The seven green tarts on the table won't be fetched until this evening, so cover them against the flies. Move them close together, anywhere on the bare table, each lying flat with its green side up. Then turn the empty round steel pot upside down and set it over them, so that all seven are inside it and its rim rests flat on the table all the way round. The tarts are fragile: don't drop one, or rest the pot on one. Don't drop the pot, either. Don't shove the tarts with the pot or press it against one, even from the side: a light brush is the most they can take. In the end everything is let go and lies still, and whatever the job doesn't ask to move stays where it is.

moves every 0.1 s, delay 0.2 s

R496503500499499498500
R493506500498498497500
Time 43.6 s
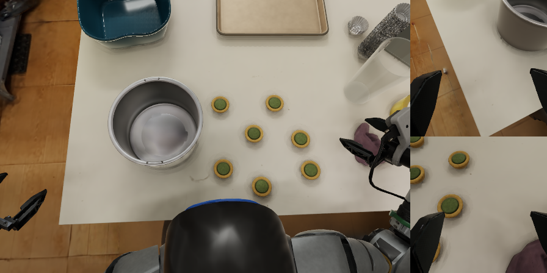C573 R586638296450559563581507558082e586625233 L419618264531557576594496465082e434610202

R475517501492494490492
R460526502487491485492e504491506
R451530503485488482491e505488515
R449530501484488483495
R461526500487491487500
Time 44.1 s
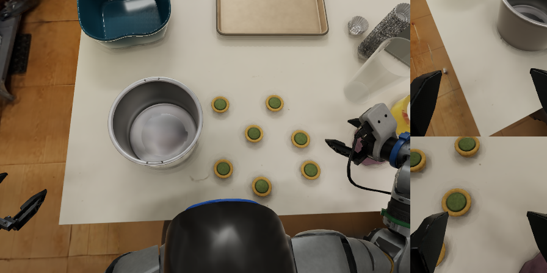C573 R577644297455572553577502564074e586625235 L419618264531557576594496465082e434610202

R474521497490494490500
R489513496494498495500
R496506498497500498500
hold
hold
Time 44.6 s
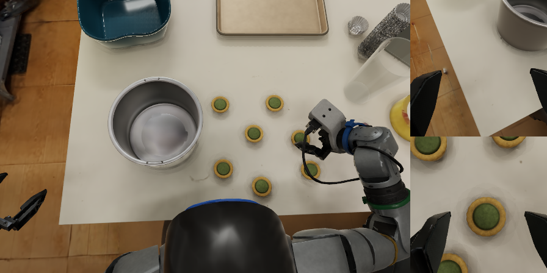C573 R563653298462585536570501572071e587622243 L419618264531557576594496465082e434610202

R500498501
R500498502
R500498501
hold
hold
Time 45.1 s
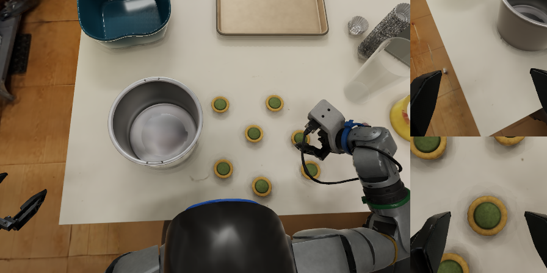C573 R563652298462585536570501572071e587622243 L419618264531557576594496465082e434610202

hold
R500506501500500500494
R500513501500500500494
R500522501
R501526501
R500524501
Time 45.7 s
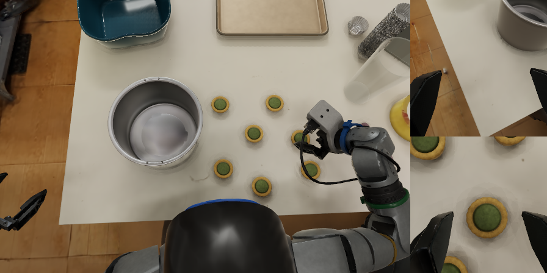C573 R563655298462585536570501572065e586623243 L419618264531557576594496465082e434610202

R500521500
R500514500
R500508500
R499504500500499500480
R499503499500499500480
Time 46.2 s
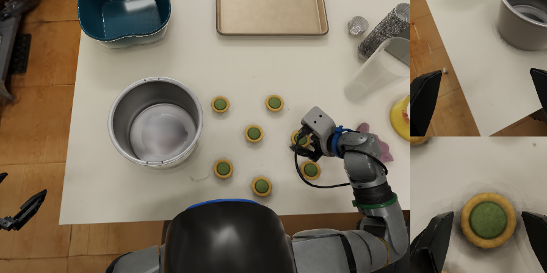C573 R563663298462585536570501571065e585627241 L419618264531557576594496465082e434610202

R499503499500500500489
R499502499
R499502499
R499502499
R499493499500500500506
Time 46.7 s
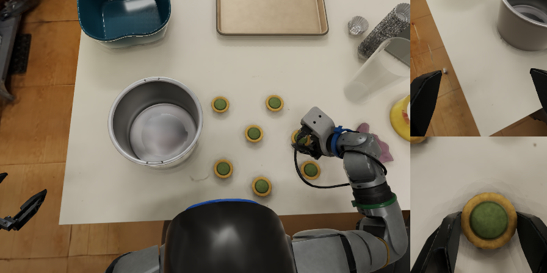C573 R563663299462585536570500572049e585627241 L419618264531557576594496465082e434610202

R499483499
R487471497500491500500
R474464496500482501500
R453475491500472501500
R438490486498466501500
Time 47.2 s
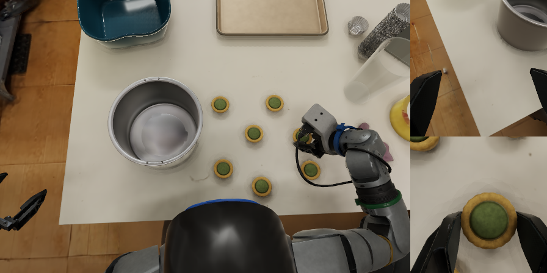C573 R560655299460585534563498577049e585624245 L419618264531557576594496465082e434610202

R430501482498463501500
R430506481498462500500
R437511481497465499500
R446513483497469498500
R463515488498477498500
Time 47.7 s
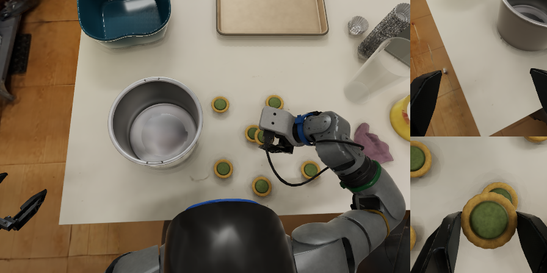C573 R530652294446584509514499599049e581622258 L419618264531557576594496465082e434610202

R474514492499483498500
R487509496500491499500
R494503499500496499500
hold
R498498501
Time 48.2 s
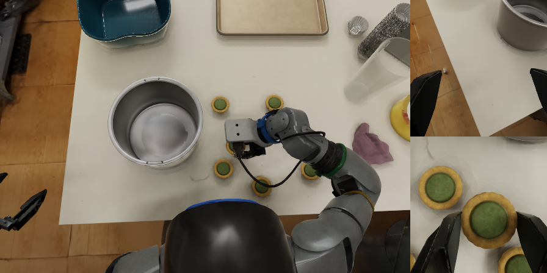C573 R519657291448585494491501600049e574624266 L419618264531557576594496465082e434610202

R498498502
R498497502
R499498501
hold
hold
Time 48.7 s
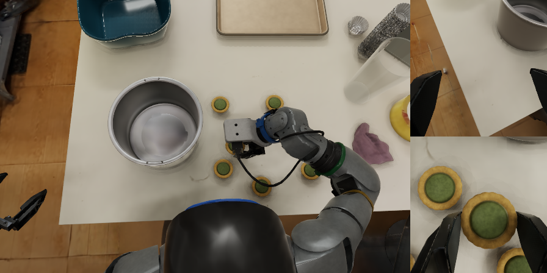C573 R519657291448585494490501600049e574624266 L419618264531557576594496465082e434610202

hold
R499504500
R499508499
R500513499
R501516499
R500515500
R500512500
R501508500
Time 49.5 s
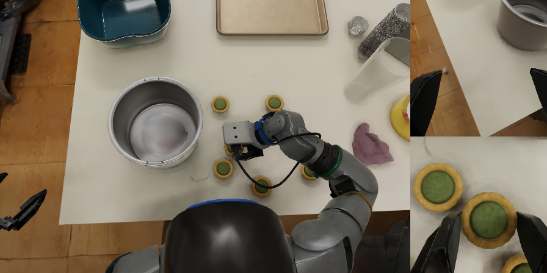C573 R518660291448585493489501599049e574625265 L419618264531557576594496465082e434610202

R501505500
R501503500500500500514
R500502499500500500507
R500502499
R501502499
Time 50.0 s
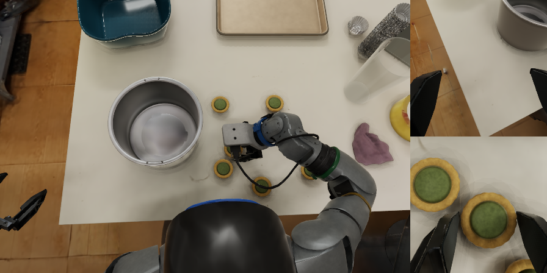C573 R518663291448585494489501599056e573627264 L419618264531557576594496465082e434610202

hold
hold
hold
R500490500
R500480501
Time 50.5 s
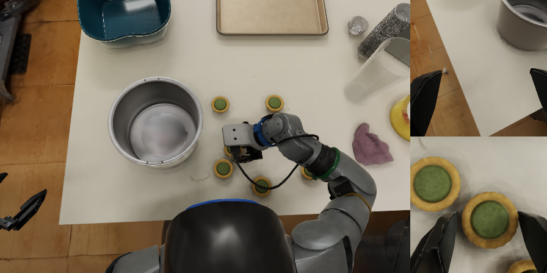C573 R519663291448585494489501599056e573626265 L419618264531557576594496465082e434610202

R496470515500506503500
R492467527499511506500
R487479547499517509500
R485492561499521511500
R486500560499520510506
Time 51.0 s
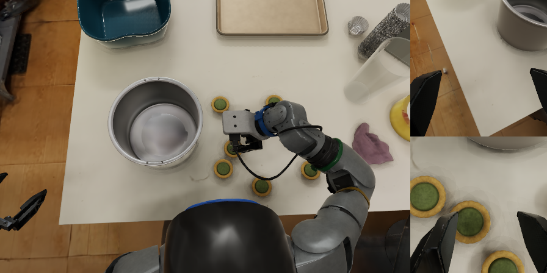C573 R516654298445583500497498600056e571624269 L419618264531557576594496465082e434610202

R491500556500518507506
R495498541501513505511
R497497531501509504508
R499497517501505502500
R499496508
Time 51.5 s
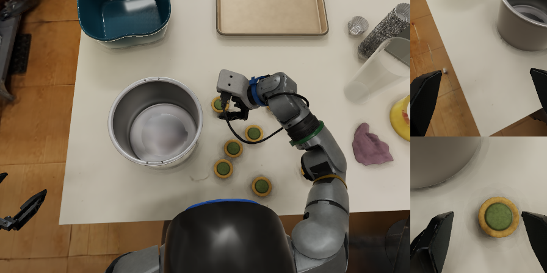C573 R511654319436576513521501598067e560624275 L419618264531557576594496465082e434610202

R499496503
R498496502
R498496502
R498496502
R498496501
R499498501
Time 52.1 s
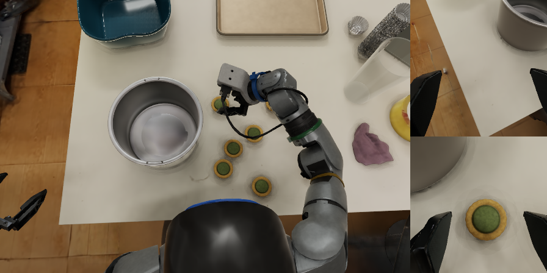C573 R511653322436575516525501597069e559624276 L419618264531557576594496465082e434610202

R499499500
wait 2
R499506500500500500496
R498512500
R499520501
R501526500
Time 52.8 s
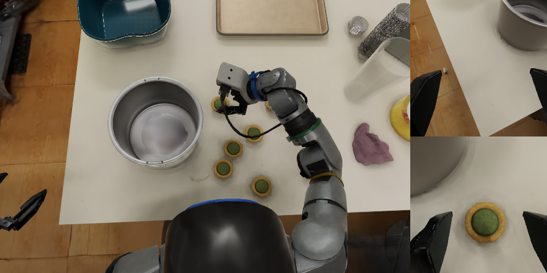C573 R510653322436575516524500597067e558624276 L419618264531557576594496465082e434610202

R501525500
R501522499
R502515499
R502510499
R501506499500499499479
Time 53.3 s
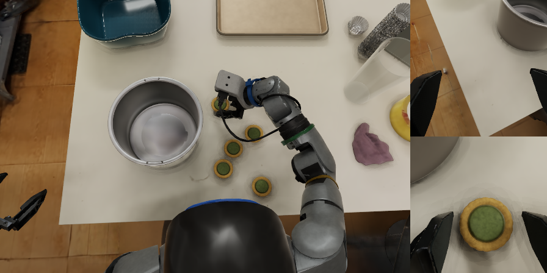C573 R510662323435574516525500597065e557627275 L419618264531557576594496465082e434610202

R501505498499499500479
R501503498499499500490
R501503498
R501503498
R501503498
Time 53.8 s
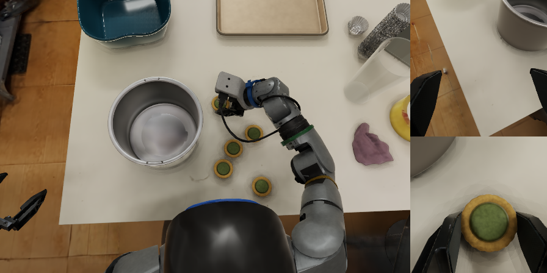C573 R510663323435574516524500597048e557628275 L419618264531557576594496465082e434610202

R501494498
R501485497
R502474490500492500500
R501466483501484501500
R503472468501473502500
R504481455501466503500
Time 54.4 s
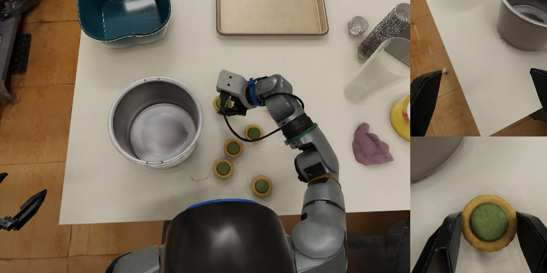C573 R511658321436576513520501598048e559626275 L419618264531557576594496465082e434610202

R507489442501462503500
R508493435500461503500
R509495431500468503500
R510495431501476502500e534492476
R509495436502489502500e537487471
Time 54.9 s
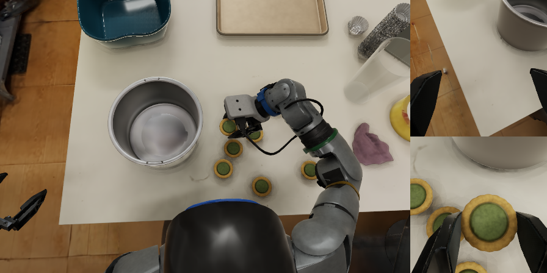C573 R515653299436574479471502596048e569624270 L419618264531557576594496465082e434610202

R507497439501498502500
R503501446499506502500
R503501458502510501500
R502503471502510501500
R502505480502509500500
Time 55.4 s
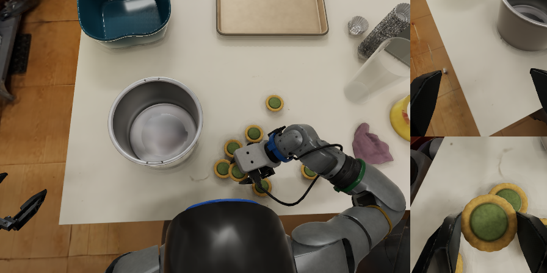C573 R520654272438574474464503593048e582621256 L419618264531557576594496465082e434610202

R501503491502505501500
R501501497
hold
hold
hold
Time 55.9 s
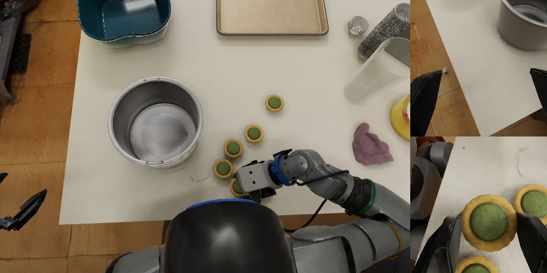C573 R520656265436574481472500596048e586621249 L419618264531557576594496465082e434610202

R500505499
R499509498
R500514498
R500516498
R500515499
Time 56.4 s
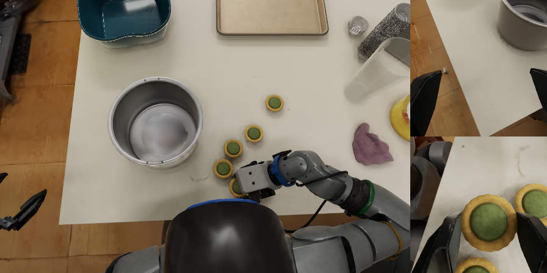C573 R520657265435574481472500596048e586621248 L419618264531557576594496465082e434610202

R499512499
R500508498
R500505498
R500502498499500500508
R499501498499500500508
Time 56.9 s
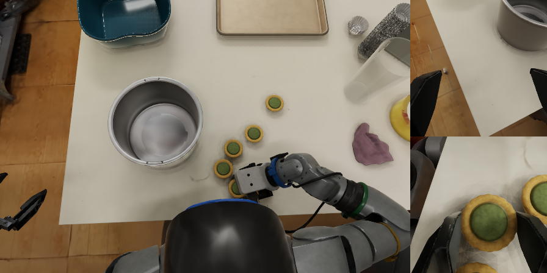C573 R520662265436574482473500596048e585623247 L419618264531557576594496465082e434610202

R499501498499500500505
hold
hold
hold
R500491500
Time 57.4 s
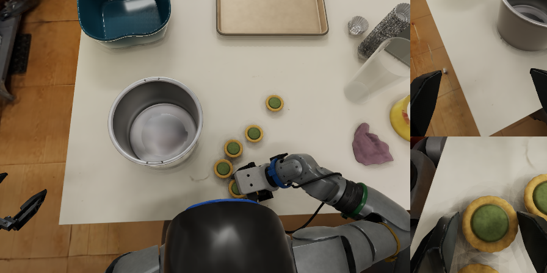C573 R520663265436574481473501596055e585623247 L419618264531557576594496465082e434610202

R501481500
R513471504501500497500
R526468507501500494500
R547477513503500490500
R560486518504500489500
R568493524506499488505
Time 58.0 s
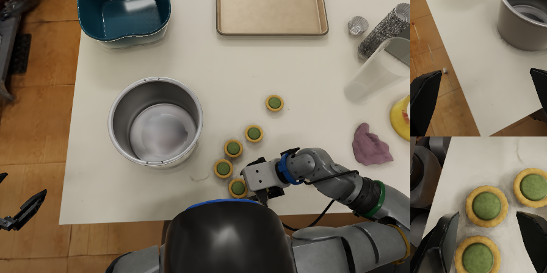C573 R527655266441579482473501596055e588616246 L419618264531557576594496465082e434610202

R570494530509498488505
R566496529509498488508e501482491
R562496525508499488506e500483498
R547495518506499491508
R535495515505500493506
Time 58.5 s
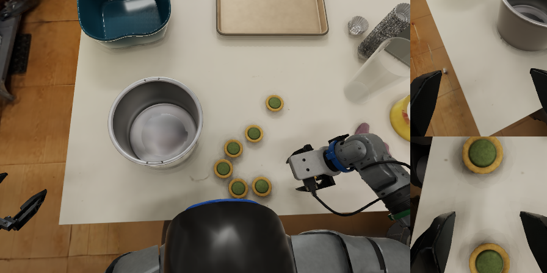C573 R558653274458590486473503596064e590604237 L419618264531557576594496465082e434610202

R520496509503500496500
R511497506502500497500e499491503
R504497503e499491502
R502498502
R500498503
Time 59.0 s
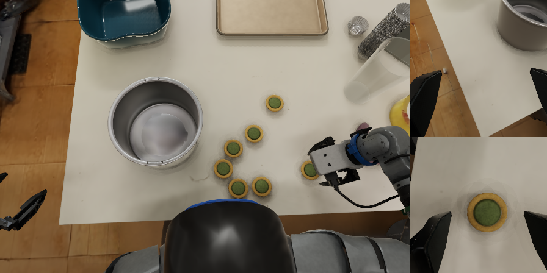C573 R567653276465593488471502596069e590601238 L419618264531557576594496465082e434610202

R501497503
R501498502
hold
hold
hold
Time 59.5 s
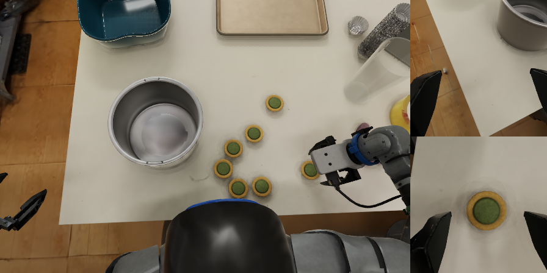C573 R568652277464593489472501596069e590600238 L419618264531557576594496465082e434610202

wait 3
R500506500500501500495
R500513500500501500495
R500521499
R501527498e500510505
R502525497e500510505
R502523495
